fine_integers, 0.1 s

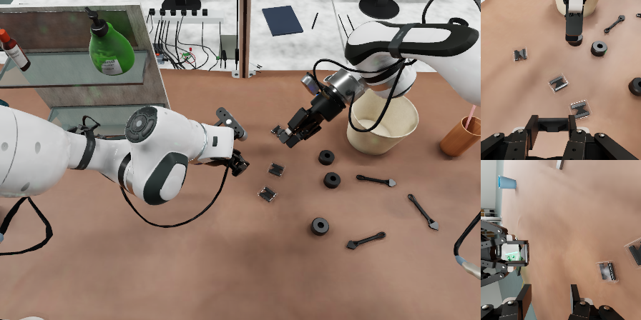R 499 -121 206, -44 70 -57, 29 -48 -82, 49. L 446 6 193, 31 -50 -81, -83 -56 2, 39. Camera 14 2 887, 53 0 -85, 2 -100 1
49882,-12101,20599,-21090,-5969,3239,4861,44568,578,19293,24123,-12679,7651,3904

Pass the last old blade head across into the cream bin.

49798,-9369,20835,-20412,-5591,3111,4842,45865,-2197,18628,23616,-12981,8021,21
